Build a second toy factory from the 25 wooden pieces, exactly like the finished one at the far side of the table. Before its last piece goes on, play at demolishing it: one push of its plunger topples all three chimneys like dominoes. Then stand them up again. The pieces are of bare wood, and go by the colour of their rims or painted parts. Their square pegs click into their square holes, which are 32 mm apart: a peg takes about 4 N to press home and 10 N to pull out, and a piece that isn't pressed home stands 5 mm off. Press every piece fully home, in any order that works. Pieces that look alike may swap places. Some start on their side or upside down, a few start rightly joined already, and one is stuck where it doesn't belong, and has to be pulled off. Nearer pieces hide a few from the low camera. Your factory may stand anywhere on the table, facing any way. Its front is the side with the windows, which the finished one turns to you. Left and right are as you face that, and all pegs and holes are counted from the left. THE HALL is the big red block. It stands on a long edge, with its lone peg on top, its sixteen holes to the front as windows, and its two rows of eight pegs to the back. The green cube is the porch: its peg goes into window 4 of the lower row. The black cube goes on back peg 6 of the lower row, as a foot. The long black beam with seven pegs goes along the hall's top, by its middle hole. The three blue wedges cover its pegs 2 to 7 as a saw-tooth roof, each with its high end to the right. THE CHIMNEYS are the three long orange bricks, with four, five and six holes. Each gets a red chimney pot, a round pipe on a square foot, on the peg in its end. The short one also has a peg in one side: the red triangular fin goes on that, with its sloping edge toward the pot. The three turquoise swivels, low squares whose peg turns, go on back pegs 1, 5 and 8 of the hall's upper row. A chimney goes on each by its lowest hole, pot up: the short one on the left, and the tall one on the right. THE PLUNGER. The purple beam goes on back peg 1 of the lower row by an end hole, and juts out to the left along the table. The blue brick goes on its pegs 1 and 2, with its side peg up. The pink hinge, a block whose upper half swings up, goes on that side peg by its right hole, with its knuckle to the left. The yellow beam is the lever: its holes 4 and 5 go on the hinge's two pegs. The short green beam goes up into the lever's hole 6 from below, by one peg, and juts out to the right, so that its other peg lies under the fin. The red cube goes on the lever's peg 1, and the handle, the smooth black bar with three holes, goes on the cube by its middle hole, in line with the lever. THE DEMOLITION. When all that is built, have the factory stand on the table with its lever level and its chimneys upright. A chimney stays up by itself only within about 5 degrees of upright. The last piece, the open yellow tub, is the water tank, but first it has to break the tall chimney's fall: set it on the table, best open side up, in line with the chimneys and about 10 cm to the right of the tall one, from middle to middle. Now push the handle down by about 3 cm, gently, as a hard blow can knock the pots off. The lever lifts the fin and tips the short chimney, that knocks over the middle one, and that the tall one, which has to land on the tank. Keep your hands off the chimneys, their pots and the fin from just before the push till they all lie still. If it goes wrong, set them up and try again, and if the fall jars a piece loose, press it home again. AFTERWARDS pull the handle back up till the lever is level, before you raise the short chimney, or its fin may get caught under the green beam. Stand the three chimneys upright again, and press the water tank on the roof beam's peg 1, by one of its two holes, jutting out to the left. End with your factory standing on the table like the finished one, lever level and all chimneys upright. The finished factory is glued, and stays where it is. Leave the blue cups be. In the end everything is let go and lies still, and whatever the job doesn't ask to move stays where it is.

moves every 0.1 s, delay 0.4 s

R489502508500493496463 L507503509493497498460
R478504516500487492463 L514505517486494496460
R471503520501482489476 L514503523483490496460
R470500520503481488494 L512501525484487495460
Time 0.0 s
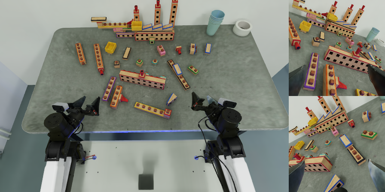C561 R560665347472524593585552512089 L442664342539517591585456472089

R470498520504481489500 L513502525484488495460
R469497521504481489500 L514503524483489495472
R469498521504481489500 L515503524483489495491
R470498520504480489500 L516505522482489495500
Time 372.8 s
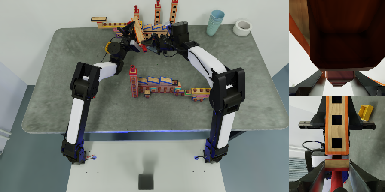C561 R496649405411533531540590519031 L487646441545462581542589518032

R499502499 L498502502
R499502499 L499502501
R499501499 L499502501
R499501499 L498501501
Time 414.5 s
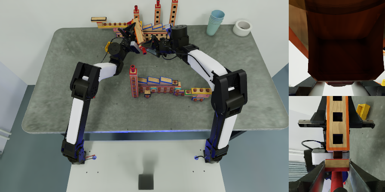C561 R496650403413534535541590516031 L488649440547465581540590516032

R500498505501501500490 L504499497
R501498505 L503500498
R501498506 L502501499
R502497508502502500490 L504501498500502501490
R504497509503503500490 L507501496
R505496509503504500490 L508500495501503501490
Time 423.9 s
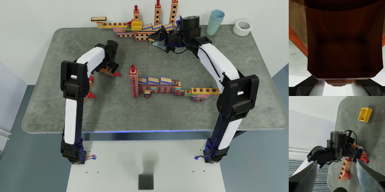C561 R505639402412534534541590516054 L422697414435570529459500409032

L500504499
L500507499
L499508499
L500508500
L500508500
L500508500501499500490
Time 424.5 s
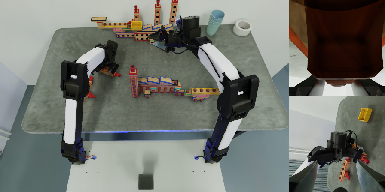C561 R505639402412534534541590516054 L422698413435571529458499409032

L500505500
L499503500
L499501500
hold
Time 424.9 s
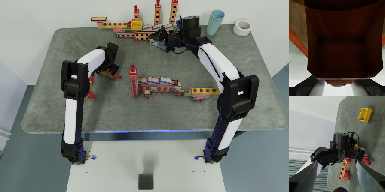C561 R505639402412534534541590516054 L422701413435571528458498409032

hold
hold
hold
hold
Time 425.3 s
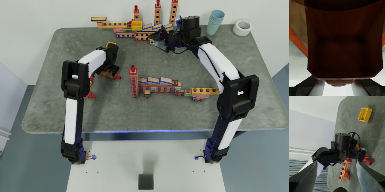C561 R505639402412534534541590516054 L422702413435570529458498409032

L501501501500500500524
L501501500500500500524
L500500500500500500520
hold
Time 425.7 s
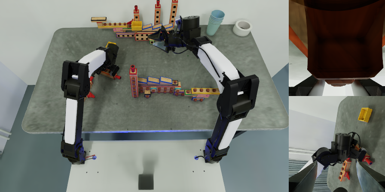C561 R505639402412534534541590516054 L422702413434570529459499409032

hold
hold
hold
L506486497499500499500
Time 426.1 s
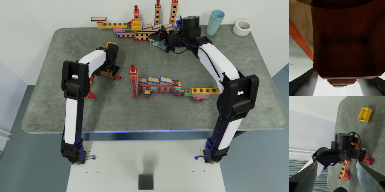C561 R505639402412534534541590516054 L422702413435570529459499409054

L512473494499500498500
L511470493496500492500
L509474494494500486500
L501488496493500486500
L495499497493500489500
L495505499494501490500
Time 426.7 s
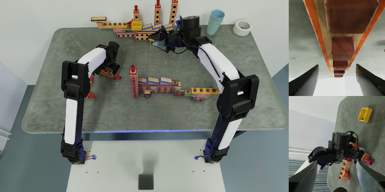C561 R505639402412534534541590516054 L425697412437572528459499409054

L496506501495501491500
L498505500496501494500
L500502499497501498500
hold
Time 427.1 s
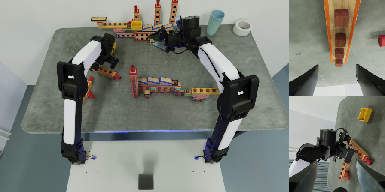C561 R505639402412534534541590516054 L425692412449582524459501409054

hold
hold
hold
L496509502
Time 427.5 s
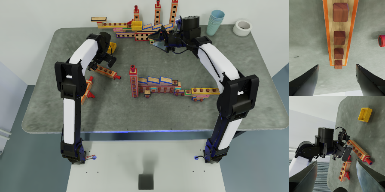C561 R505639402412534534541590516054 L424693412454586521459500409054

L493516503
L492519504
L493512503
L495508503
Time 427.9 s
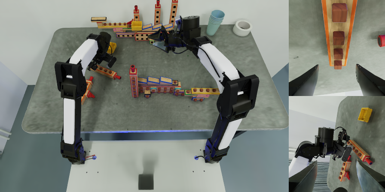C561 R505639402412534534541590516054 L424694412454586520459499409054

L496508503
L496509503
L495509502
L496508502
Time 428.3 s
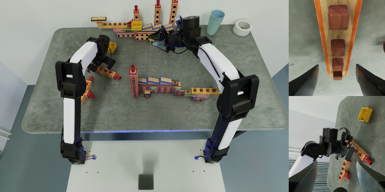C561 R505639402412534534541590516054 L422699413454586520458499409054

L496508502
L496508502
L497506501
L498503501
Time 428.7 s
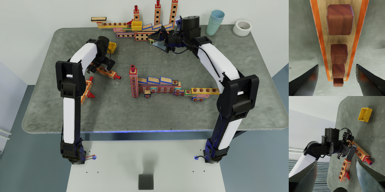C561 R505639402412534534541590516054 L421702414454586520458499409054

hold
L499501500500500499460
L499501500500500499460
L499501500500500499460
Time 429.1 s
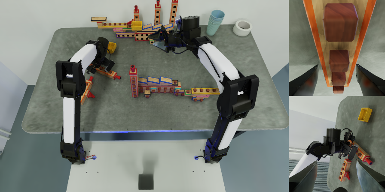C561 R505639402412534534541590516054 L419704414454586520458499409054

L499500500500500500470
L499500500500500500470
L499500500500500500470
hold
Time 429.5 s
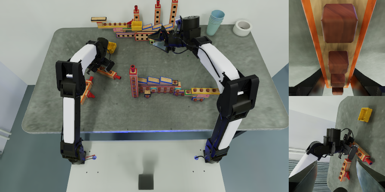C561 R505639402412534534541590516054 L419705414455587520458499409032

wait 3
R502505496496503497460 L500486496501498498490
R505511492491506493460 L500471492502497497490
R505511491491505493460 L500468493503496497490
R506513490489506491479 L504468487506493493490
R508514488488507490495 L506472479507489488490
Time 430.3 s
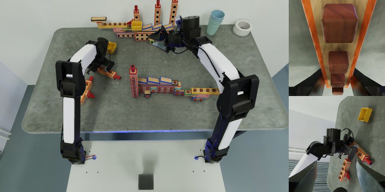C561 R505639402412534534541590516054 L419705414455587520458499409032

R506509490491505493500 L505478484506491491490
R507510491491506492500 L506481486508490490490
R507513489488508490500 L507484481508488488490
R509515485485509489500 L510480478510486485490
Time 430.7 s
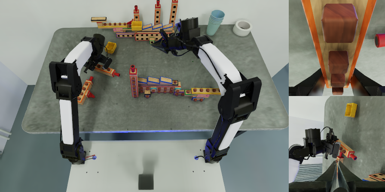C561 R507643398419547536551586502000 L419695409459589520463504407032

R510516485485509489500 L510477480512485485490
R511517485485510488500 L512480480511485485490
R510517484485510488500 L512481481511485484490
R510519484484510488500 L513482481511484484490
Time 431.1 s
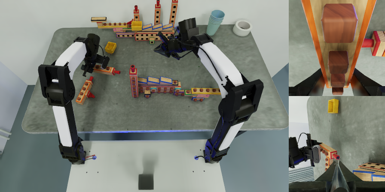C561 R509648394428560535560579487000 L420689401468592521477514404032

R511520485483510488500 L514481481512484484490
R511520484483510487500 L515481482512485484490
R511519483484510487500 L516481482512485484490
R511519483484510487500 L517482483511485484490
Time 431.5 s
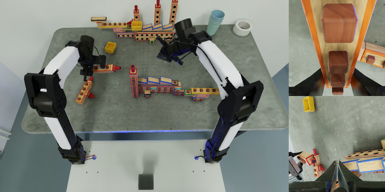C561 R513653389442575530569566469000 L423683392479594527498527404032

R512519483484510487500 L517482483511485483490
R512520483484511487500 L518482483512485483490
R512520482484511487500 L519482483512484483490
R512527483485510487500 L519483483512484483490
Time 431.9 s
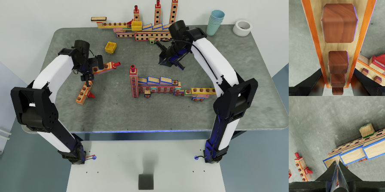C561 R516659383457588521573547451000 L427679383489593535521537409032

R512535483485509488500 L520484484512485483490
R509526489490507492500 L515486492509490488490
R505512494495504495500 L515486493509489488490
R503502497498502498500 L518486488510487487490
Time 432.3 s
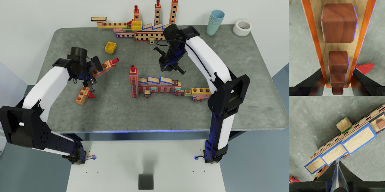C561 R519665379471595510573529438000 L431675375497590543541541418032

R502501497 L522485484512485484490
R503501498 L523485485513484484490
R503501498 L525487486512483483490
R502501499 L525487487512482483490
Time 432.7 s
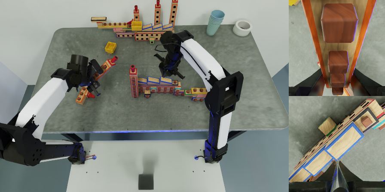C561 R521673375481598501570514430000 L438673368503585552559540430032

L528489487513482482490
L530491487513482482490
L532493489512482483490
L533494491512482483490
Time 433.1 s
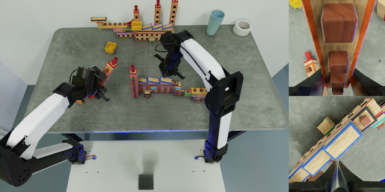C561 R521673374481598499570513430000 L447671360508578562576536445032

L524494496510486486490
L524496498510487487490
L530498497510487487490
L534501495510487487490
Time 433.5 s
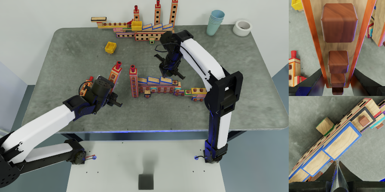C561 R522673374482598499570512429000 L460672353508570571588528462032

L533502497509487487490
L534502499509488487490
L536502500509489487490
L524497502508492490490
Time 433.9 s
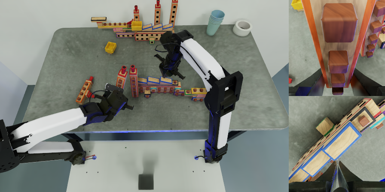C561 R522673374482598499570512429000 L470676350506563577595520475032

L523498503507493491490
L528501504507492492490
L535507502507493491490
L523501502506494493490
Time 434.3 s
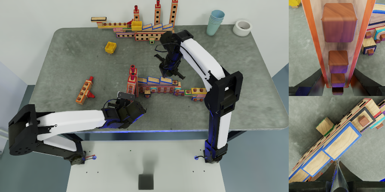C561 R522673374482598499570512429000 L482682348504558581598513486032

L523501504506495493490
L528504507506495494490
L533511506506495494490
L522503504505496495490
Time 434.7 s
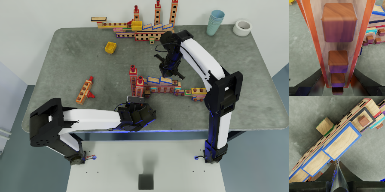C561 R522673374482598499570512429000 L492687348502556583599508491032

L518500507505496495490
L518500510505496496490
L518503510505497496490
L515501509505497497490
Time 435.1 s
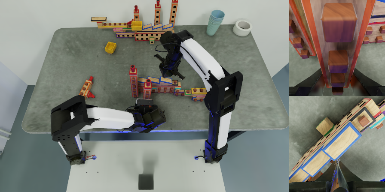C561 R522673374482598499570512429000 L502693350502554584600505495032

L513498508505497497490
L508495506504497497490
L503492505504497497490
L501491505504498497490
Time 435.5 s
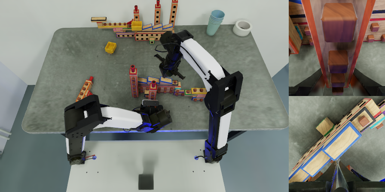C561 R522673374482598499570512429000 L508697352502553585600503496032

L501491506504498498490
L502492506504498498490
L502492505504498498490
L502492505504498498490
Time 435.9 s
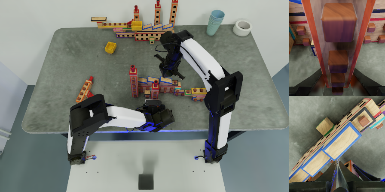C561 R522673374482598499570512429000 L510698353501552585600502497032

L502492505503499498490
L502492506503499499490
L502492506503499499490
L503492505503499498490
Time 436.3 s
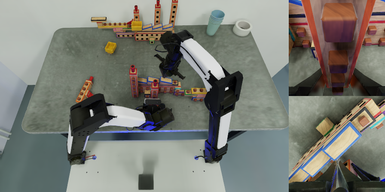C561 R522673374482598499570512429000 L510698354501552586600501498032

L503493505503499498490
L503493505503499498490
L503494505503499498490
L504493505502499498490
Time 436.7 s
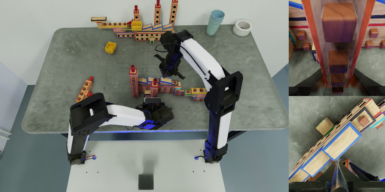C561 R522673374482598499570512429000 L510698356501551586600502498032

L504493503502499498490
L503493502502499498490
L502494501
L502494501503499499490
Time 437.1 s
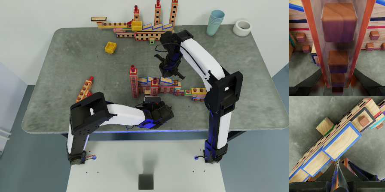C561 R522673374482598499570512429000 L510698357501551586600501498032

L502494501503499499490
L501494501503499499490
L500495501
L500497501
L500498501
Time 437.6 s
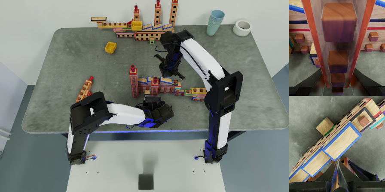C561 R522673374482598499570512429000 L510697358501551586600501498032

hold
hold
hold
R500506500
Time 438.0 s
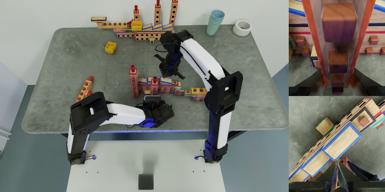C561 R522673374482598499570512429000 L510696358501549587600500499032

R500513500
R500517501501500500500
R499515502
R501513500501500499500
R504512497499500497500
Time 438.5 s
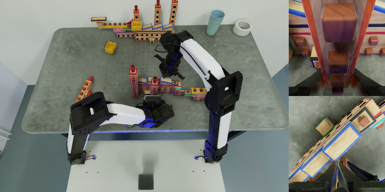C561 R522675374482598499570512429000 L510696358500549587600500499032

R505514496497500496500
R506516495496500495500
R508518494495500494500
R507517494495500494500
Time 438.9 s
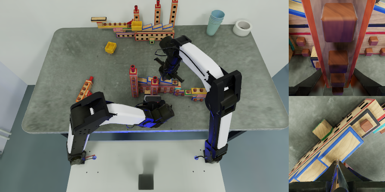C561 R522680374482598500570512429000 L510696359500549587600500499032

R508520494495500493500
R509522494495500493500
R510524493494501492500
R511525492494500492500
R511524493494500492500
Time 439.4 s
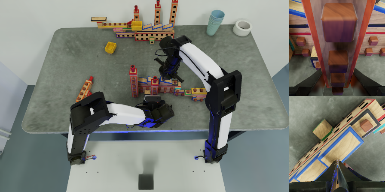C561 R522680374482598499570512429000 L510696359500549587600500499032

R510524493494500492500
R510524493494500492500
R510524493494500492500
R510524493494500492500
R510524493494500492500
R510524492494500492500
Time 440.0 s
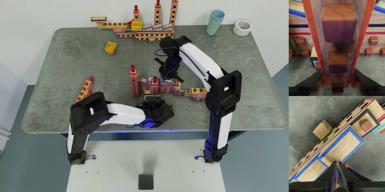C561 R522680374482598500569512429000 L510696359500549587600500499032

R510524492494500492500
R510524493494500492500 L500500501
R510524493494500492500 L500499502
R510524493494500492500 L500499503
R510524493494500492500 L501498503
R510524493494500492500 L501498504
R510524493495500492500 L501499504
R510524493495500492500 L501499503
R510524493494500492500 L502499503
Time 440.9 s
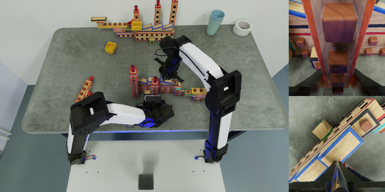C561 R522680374482598499569512429000 L511696359501549587600501499032

R510524493494500492500 L502500503
R510524492494500492500 L501500504
R510524493494500492500 L501501503
R510524493494500492500 L502501503
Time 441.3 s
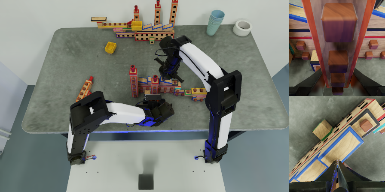C561 R522680374482598499569512429000 L510695360500548587600501499032

R510524493494500492500 L503500503
R510524493495500492500 L503500503
R510524493495500492500 L502501502
R510524493494500492500 L502502501
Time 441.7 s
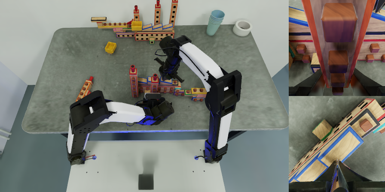C561 R522680374482598499569512429000 L510695361500548588600501500032

R510524493494500492500 L502502500
R510524492494500492500 L502502500
R510524493494500492500 L502502501
R511524493494500492500 L501502502
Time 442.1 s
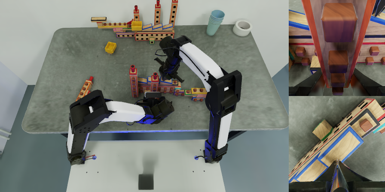C561 R522680374482598499569512429000 L510694362500548588600501500032

R510524493494500492500 L501501503
R510524493494500492500 L501501503
R510524493494500492500 L501502503
R510524493495500492500 L500503503
